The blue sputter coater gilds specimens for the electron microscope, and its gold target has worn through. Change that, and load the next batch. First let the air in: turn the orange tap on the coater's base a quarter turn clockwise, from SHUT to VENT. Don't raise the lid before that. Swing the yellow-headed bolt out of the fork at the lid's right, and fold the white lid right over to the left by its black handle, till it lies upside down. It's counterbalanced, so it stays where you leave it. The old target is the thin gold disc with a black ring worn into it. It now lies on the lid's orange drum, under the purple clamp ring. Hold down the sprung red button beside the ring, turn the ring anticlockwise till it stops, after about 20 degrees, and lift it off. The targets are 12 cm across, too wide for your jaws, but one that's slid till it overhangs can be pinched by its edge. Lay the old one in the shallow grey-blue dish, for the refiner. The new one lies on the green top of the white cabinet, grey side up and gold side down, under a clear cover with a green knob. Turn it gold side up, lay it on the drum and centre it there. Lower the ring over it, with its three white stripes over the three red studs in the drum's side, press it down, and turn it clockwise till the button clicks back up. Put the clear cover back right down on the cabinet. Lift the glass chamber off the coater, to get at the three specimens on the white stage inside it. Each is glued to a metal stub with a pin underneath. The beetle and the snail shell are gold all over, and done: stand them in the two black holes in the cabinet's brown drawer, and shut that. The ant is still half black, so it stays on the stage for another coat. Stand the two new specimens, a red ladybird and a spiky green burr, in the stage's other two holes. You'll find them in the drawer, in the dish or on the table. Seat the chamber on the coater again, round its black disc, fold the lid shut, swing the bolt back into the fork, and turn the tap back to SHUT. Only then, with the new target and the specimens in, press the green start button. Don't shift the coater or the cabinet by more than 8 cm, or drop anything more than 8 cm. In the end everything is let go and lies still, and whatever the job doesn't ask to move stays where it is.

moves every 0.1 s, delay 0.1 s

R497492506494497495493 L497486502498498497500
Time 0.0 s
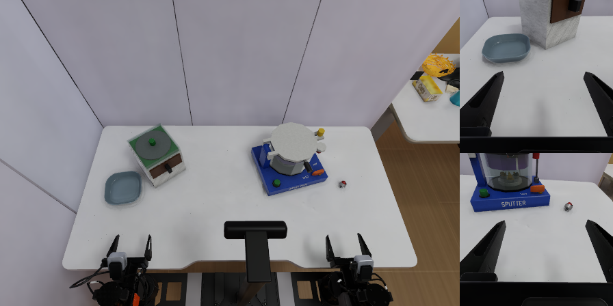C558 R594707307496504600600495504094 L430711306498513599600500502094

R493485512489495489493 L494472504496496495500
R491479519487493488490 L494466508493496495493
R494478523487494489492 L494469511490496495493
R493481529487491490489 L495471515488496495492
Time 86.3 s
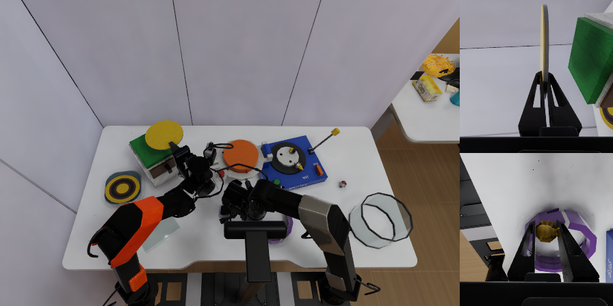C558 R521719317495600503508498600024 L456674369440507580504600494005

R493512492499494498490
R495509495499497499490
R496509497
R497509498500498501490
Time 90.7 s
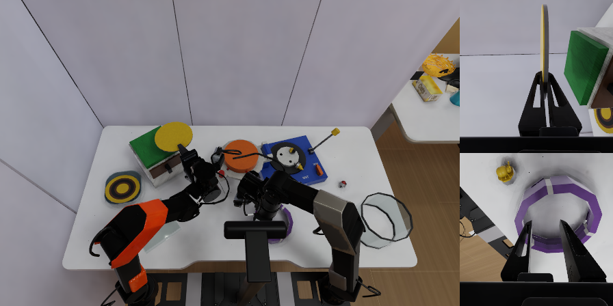C558 R534716322498600501546500589032 L465674367448507585505600495005

R534501516500520500500 L536510492499511501496
R534501515500521500500 L536510492499512501496
R535500516500521500500 L536510492499512501496
R534500516500520500500 L536510492499511501496
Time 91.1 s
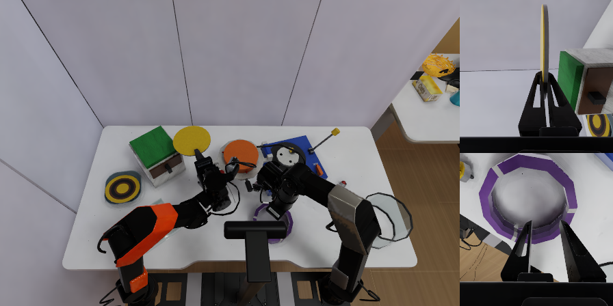C558 R547716329499600502569500572032 L478677365461507592505600494005

R534500516500521500500 L537509492499511501496
R534500516500521500500 L537510492499511501496
R534500516500521500500 L537509492499511501496
R534501516500521500500 L537509493499511501496
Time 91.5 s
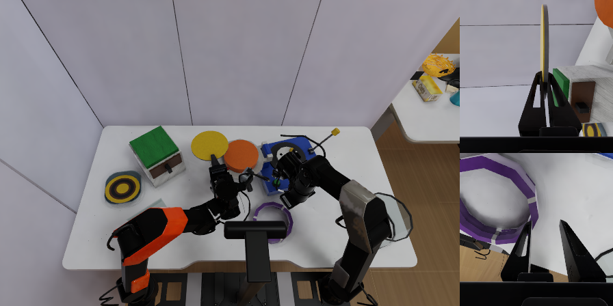C558 R560716335499600502587500549032 L491680362474508596503600493005

R533501516500521500500 L537509492499511501496
R534501515500521500500 L536510492499511501496
R534500516501521500500 L536510492500511501496
R534500516501521500500 L534513492500511501496
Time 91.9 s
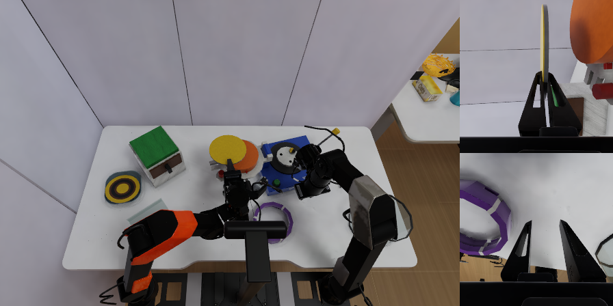C558 R574717341500600502598500522032 L505682359488508599502600492005

R533500517500521500500 L532516492499510501496
R533500518500521500500 L520523495499506501496
R533501517500521500500 L510528498
R534502516500521500500 L503522500
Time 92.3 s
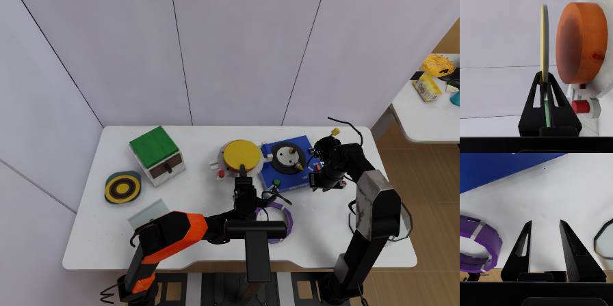C558 R586717348500600503600500493032 L514687357498508600502600492005

R534502516500520500500 L502513500
R534504516500520500500 L501504500
R533505516500521500500
R533506516500521500500
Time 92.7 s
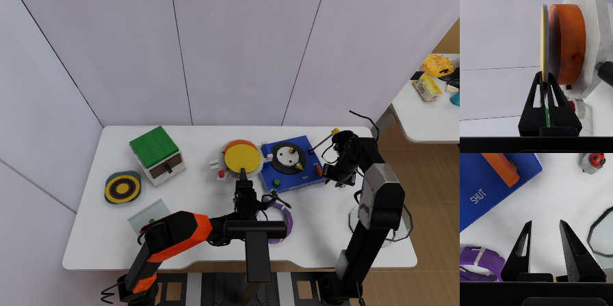C558 R599718355501600503593500464032 L515692357498509600500600491005

R531506515500518500500
R521504510500511500500
R517503508500510500500
R516503507500511500500
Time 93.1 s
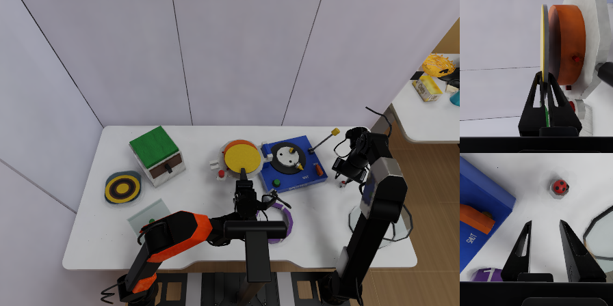C558 R609721360502600502583500445032 L515692357499509600500600491005

R516503507500510500500
R514503506499508500500
R509502505500505500500
R505504503
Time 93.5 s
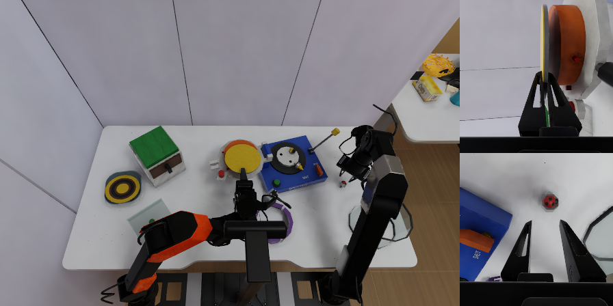C558 R614722363502600502576499435032 L515692357499509600500600491005

R502506501
R501507499
R500508499
R500508499
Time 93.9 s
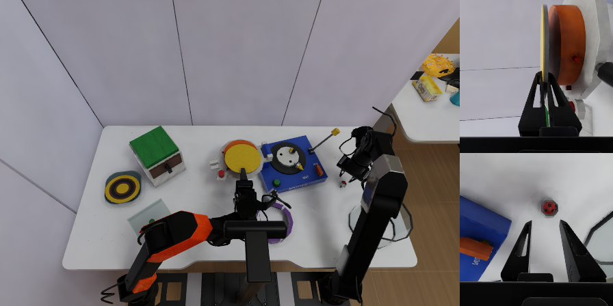C558 R615724363502600502576499435032 L515692357499509600500600491005

R500505499
hold
hold
hold
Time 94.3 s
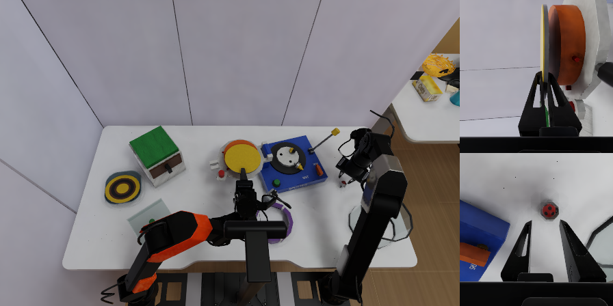C558 R615726363502600502575499434032 L515692357499509600500600491005

hold
R504509500500498500500 L500505500
R507518499499495500500 L500510499
R506518498499496500500 L500513498
R503515498 L500514498
R501511499 L500511499
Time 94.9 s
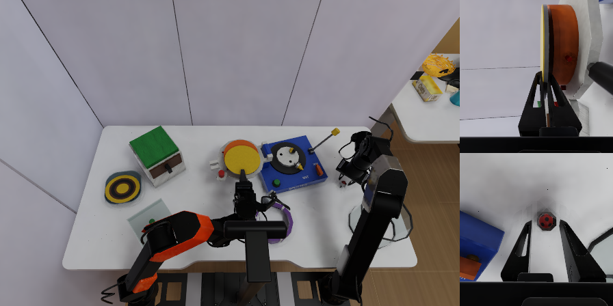C558 R617731363502600502578500437032 L515694357499508600502600492005

R501510499 L500511499
R501506499 L500511499499500503520
R500503499 L500510499499500504520
L500507499499500503514
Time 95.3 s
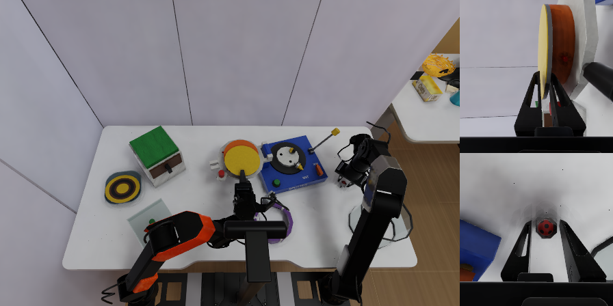C558 R617734363502600502578500437032 L515696356499508600503600493016

L500503500
hold
hold
hold
R500501500500500500467 L500500493
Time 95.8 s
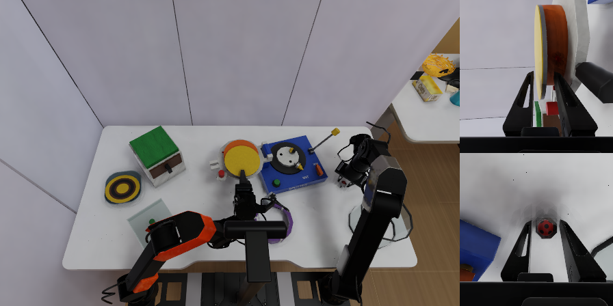C558 R617734363502600502578499438032 L515697356499508600502600492024

R500500500500500500467 L500498486
R500500500499500500477 L501497482
R500500500500500500477 L501495482
R501501500500500500477 L501495482
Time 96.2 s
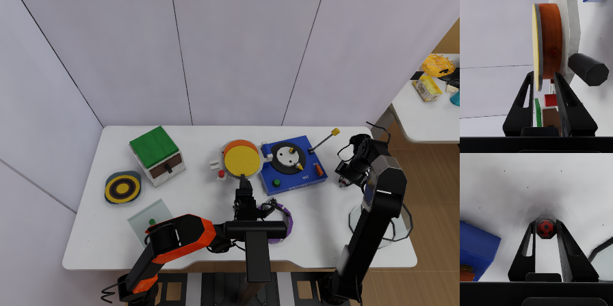C558 R617734363502600502578499438023 L515697352499509600500600491024

L501496481
L501497488500499477521
L501498495500497455521
L500497499500495449530
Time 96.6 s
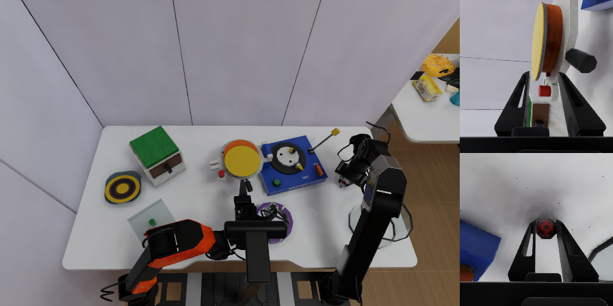C558 R617734363502600502578500438023 L515696346499509600524597492038

L500499499500495449521
L500499499500496449528
L502500499500497449519
L502501499499496450510
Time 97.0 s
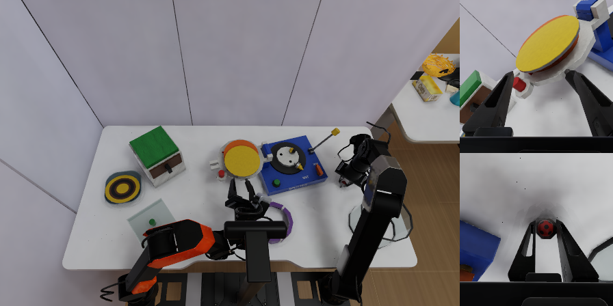C558 R617734363502600502578500438023 L515695346498508600586550497075

L501501500499496450500
L501501509498498473500
L500501519496500494500
L499500522496499500500
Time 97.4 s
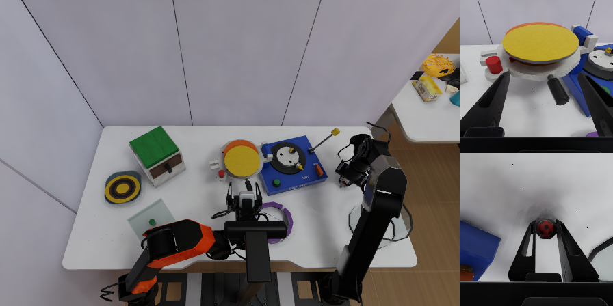C558 R617734363502600502578500438023 L516697347501511599600500499080

L496497521
L498497518
L499499517
L499500517
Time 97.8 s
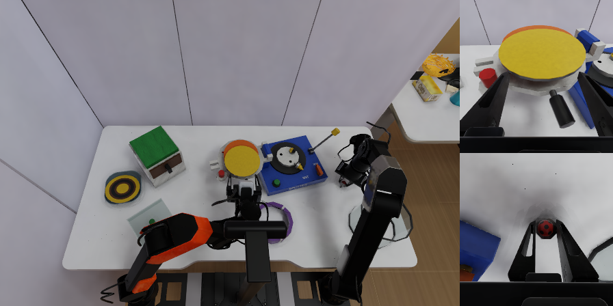C558 R617734363502600502578500438023 L516696354500514599600499500080

L499501517
L499502513
L499502510
L499502508
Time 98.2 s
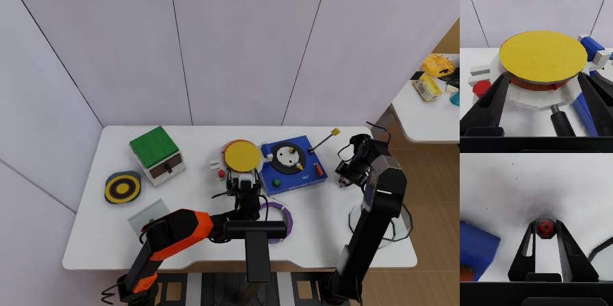C558 R617734363502600502578500438023 L516696359500513599600499500080

L499501508
L499501505
L499501503
L500499497
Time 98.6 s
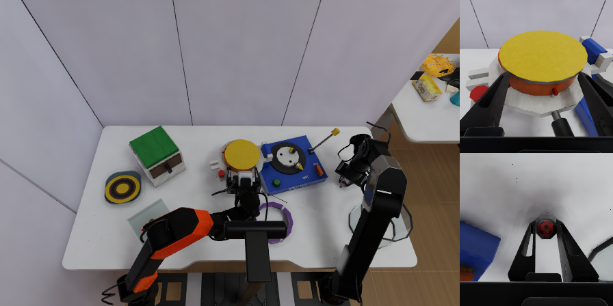C558 R617734363502600502578500438023 L515696361500513599600499501080

L500496493
L500494492
L500495494
L500495495
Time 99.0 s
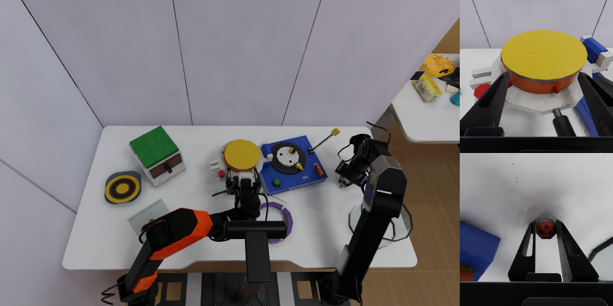C558 R617734363502600502578500438023 L515696360499514599600500501080

L500495494
L500495492
L500494492
L500495494
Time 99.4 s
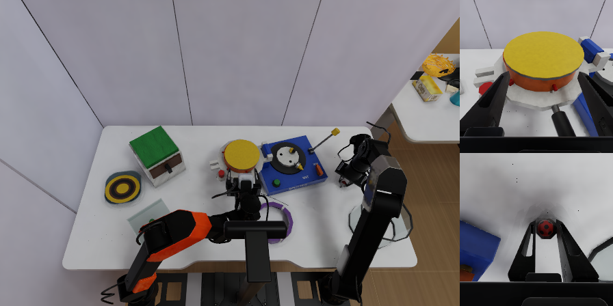C558 R617734363502600502578500438023 L515694358499514599600500501080

L500497496
L500499498
hold
hold
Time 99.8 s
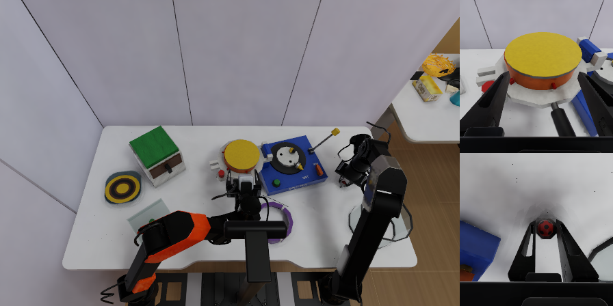C558 R617734363502600502578500438023 L515693357499514599600500501080

hold
R500490500 L499505504
R499481500 L497511510499501499500
R498471503502499500490 L498510511
R495466505503498499490 L497506510
R485470510508493499490 L499502508
